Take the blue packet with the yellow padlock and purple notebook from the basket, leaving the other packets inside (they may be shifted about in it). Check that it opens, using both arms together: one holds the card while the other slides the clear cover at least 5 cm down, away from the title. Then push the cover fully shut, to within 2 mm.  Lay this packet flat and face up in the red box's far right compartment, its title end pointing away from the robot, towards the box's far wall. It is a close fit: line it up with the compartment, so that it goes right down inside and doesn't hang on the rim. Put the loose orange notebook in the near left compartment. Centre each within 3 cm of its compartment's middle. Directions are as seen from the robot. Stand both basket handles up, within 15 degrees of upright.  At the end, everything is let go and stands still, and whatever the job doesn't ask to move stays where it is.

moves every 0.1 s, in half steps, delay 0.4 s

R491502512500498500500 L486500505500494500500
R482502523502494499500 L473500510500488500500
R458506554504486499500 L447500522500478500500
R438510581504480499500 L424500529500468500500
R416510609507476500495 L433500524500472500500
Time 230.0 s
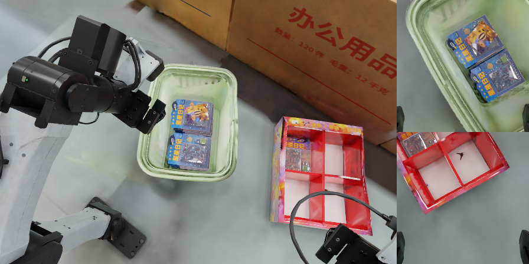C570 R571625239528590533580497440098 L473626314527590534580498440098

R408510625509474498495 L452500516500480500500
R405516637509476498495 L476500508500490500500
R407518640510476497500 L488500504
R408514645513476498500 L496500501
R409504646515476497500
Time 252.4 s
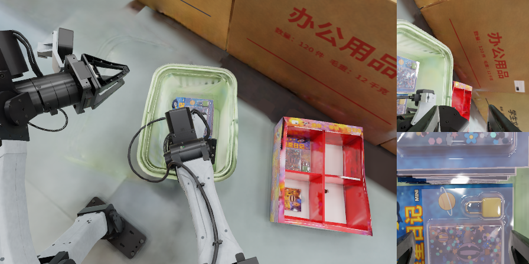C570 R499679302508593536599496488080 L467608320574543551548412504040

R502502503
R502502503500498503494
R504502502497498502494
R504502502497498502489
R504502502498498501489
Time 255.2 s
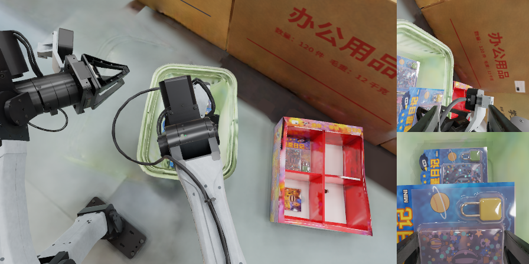C570 R499642308506587549599500488069 L467608320574543551548412505040

R586456384523522531500 L602498442500544500500
R583464390526524535500 L618498421502556499500
R575472400528522539500 L618498411502558499500
R566480407527518537500 L607498399502558499500
R561484411526516535500 L602498392502558499500
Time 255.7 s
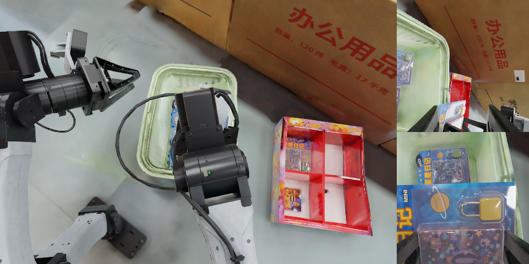C570 R509631293506585552598504482069 L475609316579543542548412500040

R545482427525510531500 L588498383502558499500
R535482440523506525500 L580498376502558499500
R514482462520498517500 L567498371502558499500
R504486475517494513500 L557498368502556499500
R492488489512492506500 L538498400502542499500
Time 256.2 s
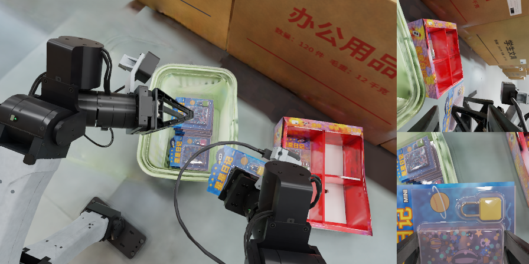C570 R528631270500581559589527464069 L500608295590543504543412479040

R488488494510492503500 L527498428502530499500
R489488498510494500500 L513498468502514499500
R490488497509496498500 L508498491
R493490498509496498500 L504498502
R493490498509498498500 L504498505
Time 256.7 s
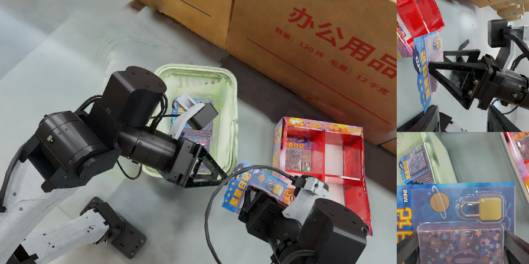C570 R533630263494577564584538462069 L513608268584543469532412464040

R494490499507498500500 L504498505
R498490501506498498500 L504498505
R501492504 L504498505
R501496504 L504498505
R501496504 L504498505
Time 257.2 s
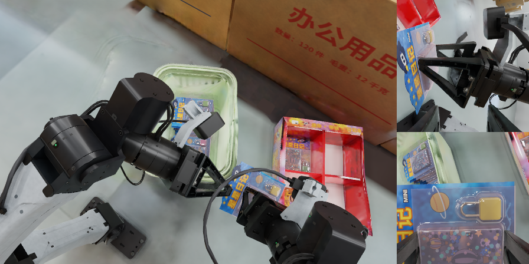C570 R532630262492576564585539464069 L513609265583543465530412462040

L504498505
L502498503
hold
hold
hold
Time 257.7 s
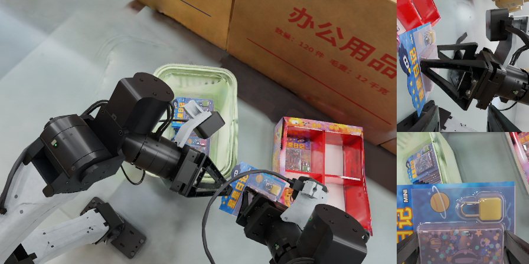C570 R532629262492575566585539465069 L513608265583543466530412462040

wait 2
L499508506
L500520510
L499544518500500497492
L495568526500500497492
L501570522501502494489
L510554510506504491493
L527532493508506487500
L540520483508506487500
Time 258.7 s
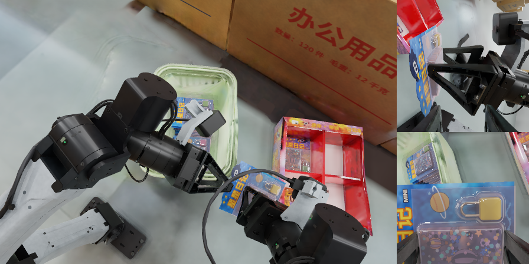C570 R532629262492575566585539465069 L514613268583544466531413463034

L539508482506504491500
L532504489505500494500
L517502500502496496500
L508506501
L502508499
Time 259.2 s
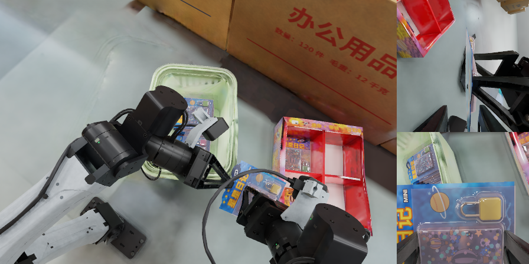C570 R532629263492575566585539465069 L518625269583543465530412463026

L500506497
L499508496498500501492
L498508494498500501492
L498506494498500501486
L498502497500500500488
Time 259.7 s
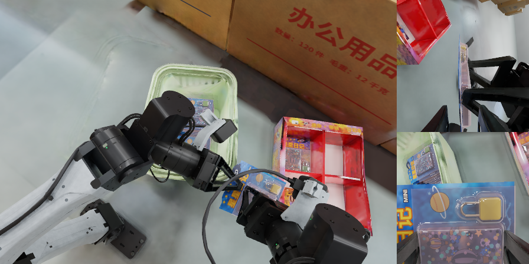C570 R532629263492575566585539465069 L521624269585542467528412461026

L498498497502500499490
L496498498502500499494
L497500500
hold
hold
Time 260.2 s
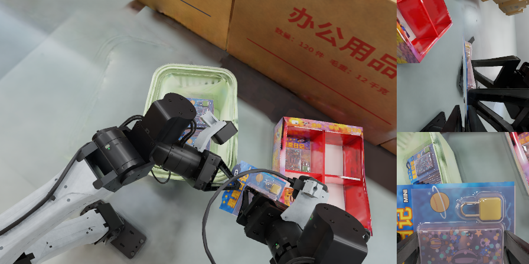C570 R532629263492575566585539465069 L521625268584542467529412462004

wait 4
R511506494
R523512491
R538520484
R549528482
R554532482 L500504500
R554532482 L500504500
R545528487 L501506502
R534524492 L501504502
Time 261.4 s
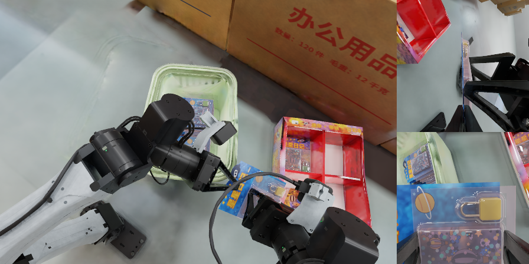C570 R535630261492575566585539466069 L521625268585541467528412461001

R520518497 L500504503
R511512502 L500506503
R505510504 L501506502
R504510505 L500504500
R504510505 L501504502
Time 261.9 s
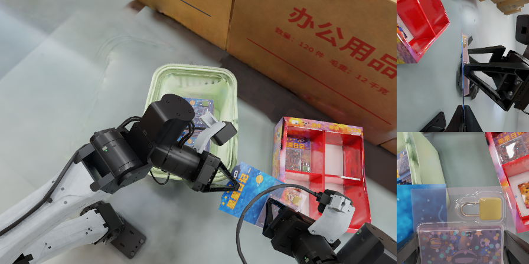C570 R544634257493575566585539465069 L521625268585541466527412461002

R504510505 L500504503
R504506505
R504502505
R504500505
R502498503
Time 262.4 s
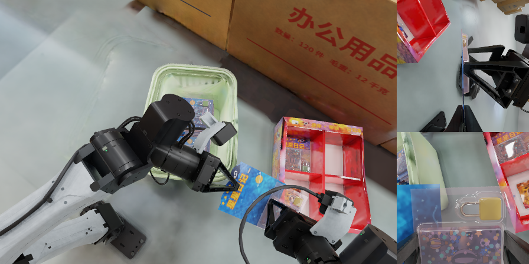C570 R545635257492575565585539465069 L521625268584542466528412461002

R502498503
hold
hold
hold
R488492507
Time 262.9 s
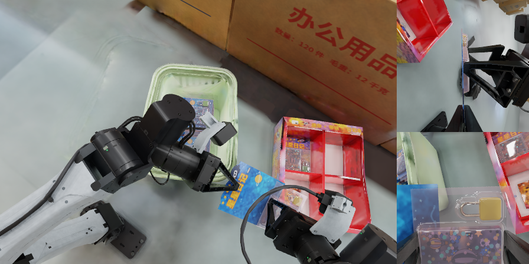C570 R545635257492575566585540466069 L521626268584542467529413461002

R476486511
R456476518
R441466521 L500498497
R437460519 L502494496
R442458515 L504492495
R457466509 L504492495
R471474504500506497500 L504492495
R484480499 L504492495
R490484497 L502492496
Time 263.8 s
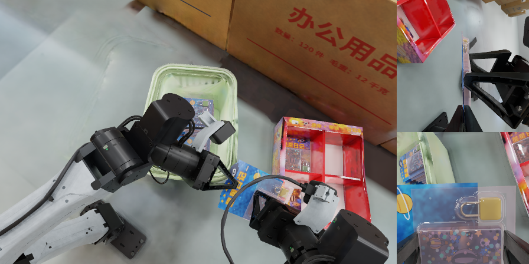C570 R537632261490575566585541467069 L520626269584544468531413462002

R495488496 L502492496
R498488497 L502494496
R498488497 L502494496
R496490498 L502496496
R496492495 L500498497
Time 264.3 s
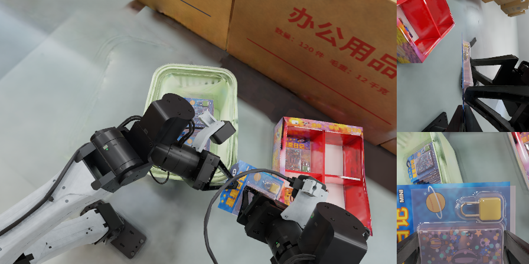C570 R532630263491575566585540466069 L521626269584543468530413462001

R496498495
R498500497
hold
hold
hold
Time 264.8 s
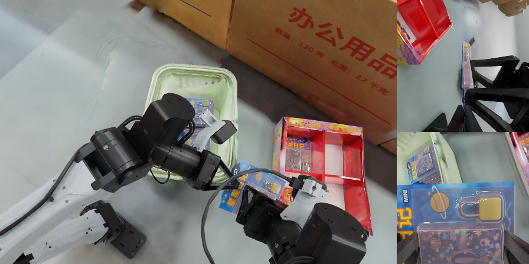C570 R532628263493574567585539466069 L521625269585542467528412461001

L498502501500500500525
L498502501500500500525
L500502503501498502517
L499506508
L497506510502496503500
L497506510502496503500
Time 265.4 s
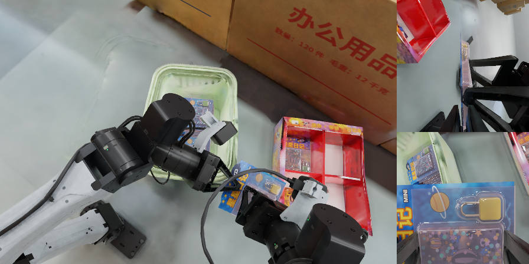C570 R532628263493575566584540464069 L521625268584541465527412462017

L499506508
L499504508
R511506494 L488496511
R524512489 L477484512
R552522494498510497500 L458466521
R572534497494522492500 L442450523505502496500
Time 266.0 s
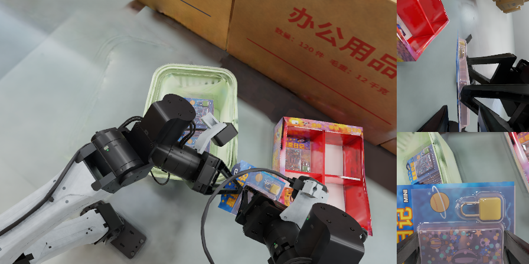C570 R532628263493575566584540464069 L521625267584541465527412462025

R593544516487548482500 L455474540530506497500
R615548532480570473500 L475512553553510501500
R632546544478590464500 L497550574575512504500
R640542548478602459500 L508566598594508506500
R641532550483610453500 L511566613608506508500
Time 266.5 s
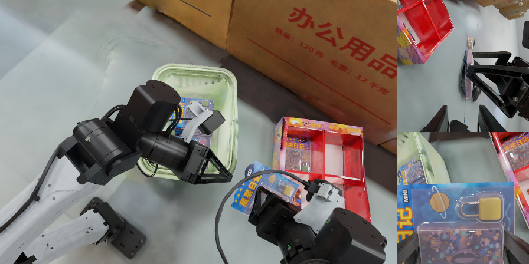C570 R540630262500575566583537459069 L515620273586543471530414459025

R641522550486614448500 L511566623616506509500
R633524549488614447500 L507558634619506514500
R624530547487614445500 L503550639620504518500
R609532537486606448500 L496540642619504524500
R595532522483598450500 L490534639619504529500
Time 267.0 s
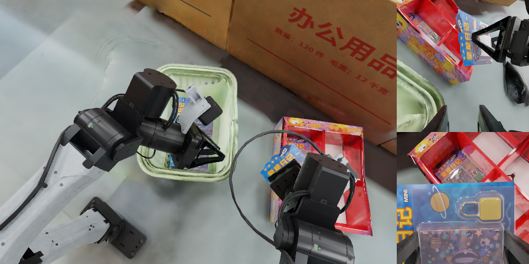C570 R559642274542581541559510420069 L514629287583555489529442424025

R573526501484578457500 L480528639617502538500
R554520490484560465500 L474524633615502542500
R537512473483542473500 L464516630611498550500
R529504469482530479500 L456510626608496555500
R519498461481520484500 L450502621605494562500
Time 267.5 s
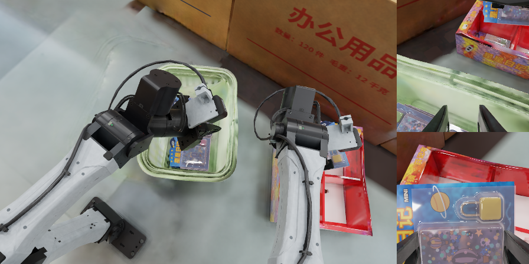C570 R580653294573568499504494400069 L513640309575561526528507404025

R513494461483512487500 L441500615601490567500
R510492463483508490500 L447500611585490559500
R510492466483506490500 L457500606571490549500
R511492467483506490500 L474496589550492530500
R509492468483506490500 L487496569533494515500
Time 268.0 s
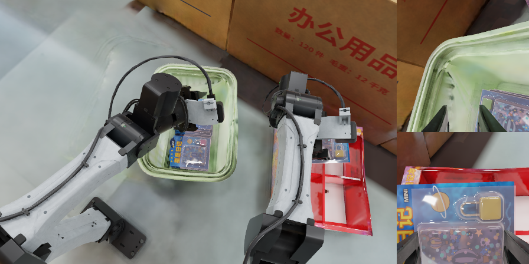C570 R585658298578561483483494402069 L506645330556555562513568428025

R510494473486504491500 L496490542521498505500
R507498480489504496500 L499488528514498499500
R506502488493502498500 L500488517509498498500
R502506493 L499490513508498497500
R502508499 L498494511505498496500
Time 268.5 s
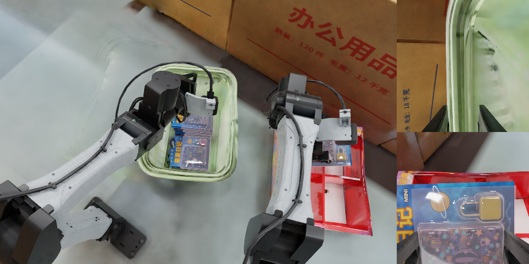C570 R585657296579558479481492402069 L500648345541545579493588454025

R498508501 L498494511
R498508501 L497496510
R498506501 L499500506
R498506501
R498504504
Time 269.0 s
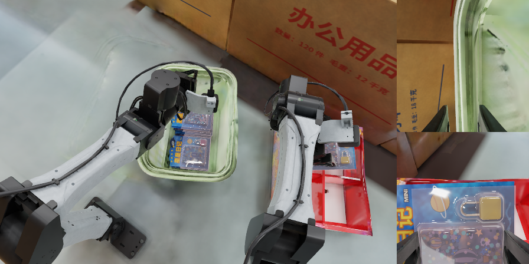C570 R586656293580555476479489403069 L500647347542542581493590457025

R498502504
R498500504
R498500504
R498500504
R500498503
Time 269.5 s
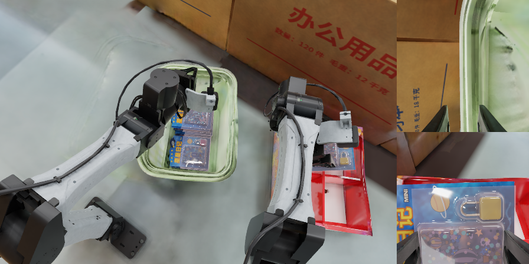C570 R586657293580555476479487403069 L500646348541540582494591459025

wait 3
R513502501498498501500
R528504501497498502500
R552508496495500504500
R573512491494502505500
R577516493498504504500
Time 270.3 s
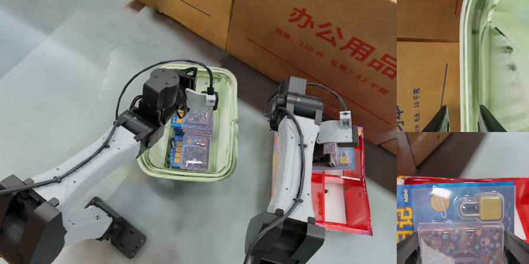C570 R586657293580555476479488403069 L500646348541540582494591459025

R573516498502504503500
R546524506
R527530513506500501500
R510534510
R501538504500498503500
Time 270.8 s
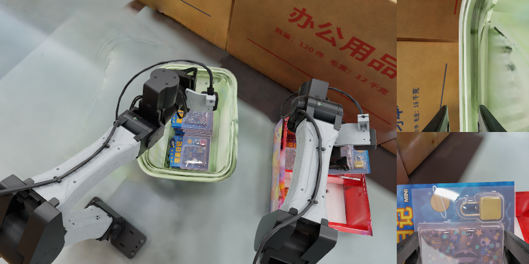C570 R598659291578556472476485404069 L500647348541540582495591458025

R499530498495498504500
R498512497
R498502504498500504500
R499502508
R502498516
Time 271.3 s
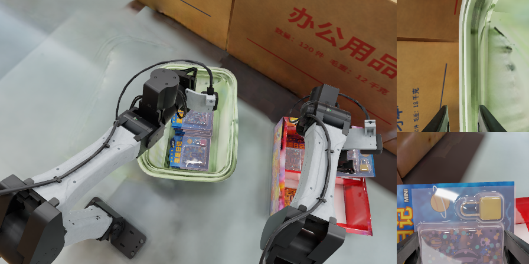C570 R603665290578556471475485404069 L500647348541540582495591458025

R501500519500500503500
R498500514501500502500
R497500510
R494510505502500503500
R493518508505500504500
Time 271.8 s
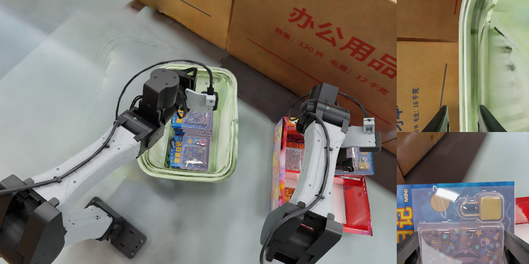C570 R604666292577556471475484404069 L500647348541540582495591458025

R492526503502500506500
R493528500502500506500
R494516502
R495510504
R496496505
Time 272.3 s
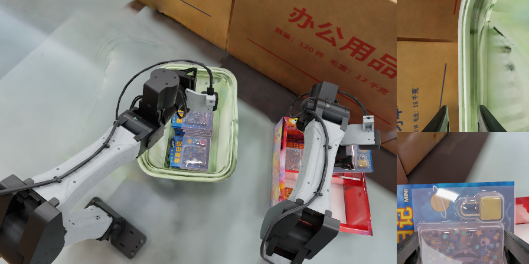C570 R604668294577557470476483404069 L500647348541540582495591458025

R498494504
R498494504
R497494502
R497492502
R498492501
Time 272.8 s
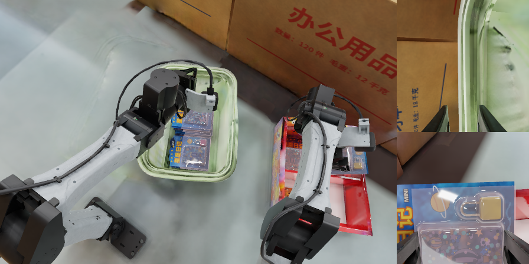C570 R603672293576558470476482405069 L500647348541540582495591458025

R498490501
R498490501
R498490501
R500490500
R500490500
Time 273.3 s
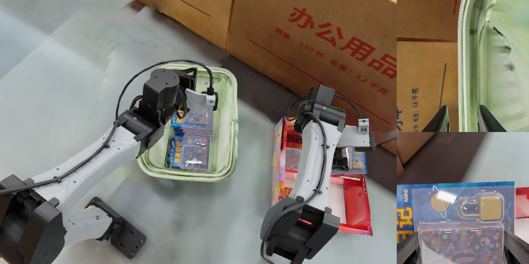C570 R603672294575559470476483404069 L500647348541540582495591458025

R491498502503498508500
R484506505503496518500
R486512505507496522500
R488514504506498525500
R494514502508498524500
R497512502508498524500
R500522500506498525500
R500520500506498525500
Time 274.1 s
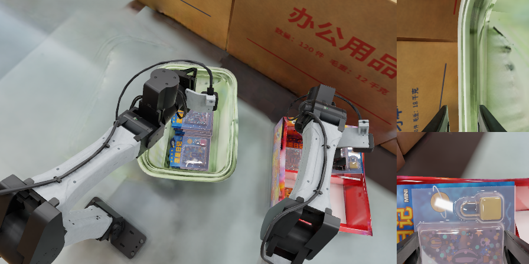C570 R601674294571564473477484404069 L500647348541540582495591458025

R498520501505498526500
R499524498505498526500
R502526499504498522500
R508536497501500519500
R506532498498500514500
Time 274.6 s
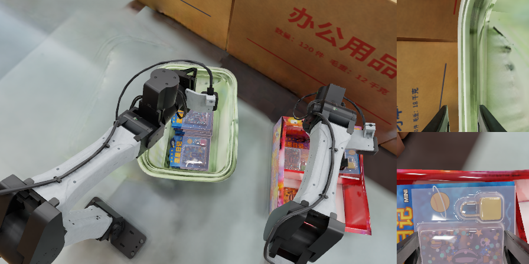C570 R601675295563574477479488403069 L500647348541540582495591458025

R506528501497498510500
R504532499493498508500
R504538499493498508500
R504536499492498506500
R504536499494498505500
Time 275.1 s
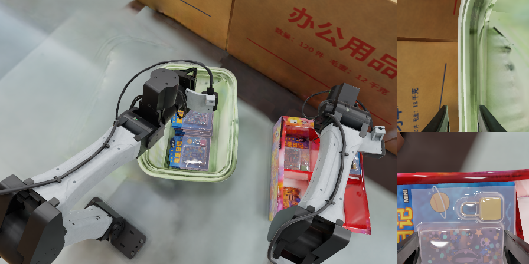C570 R601674295556581481479491403069 L500647348541540582495591458025

R503532498494500505500
R503522498
R503510498
R503500498
R502492499
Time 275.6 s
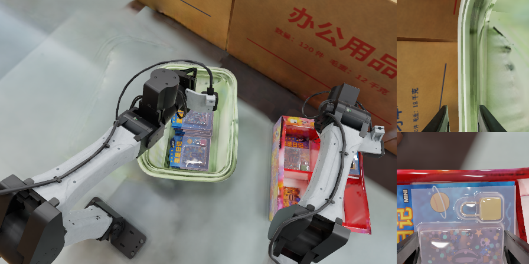C570 R601675295554582480480490403069 L500647348541540582495591458025

R499492498
R499496498
R499496498
hold
hold
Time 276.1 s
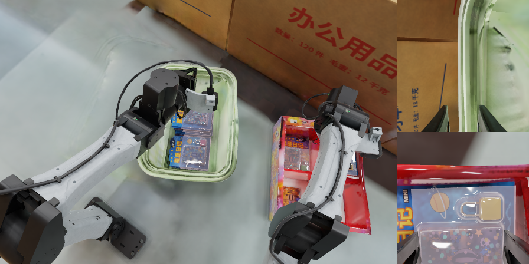C570 R602678295553582479480488403069 L500647348541540582495591458025

hold
hold
hold
R496510501502498509500 L503506510
R492520503504496519500 L507514520
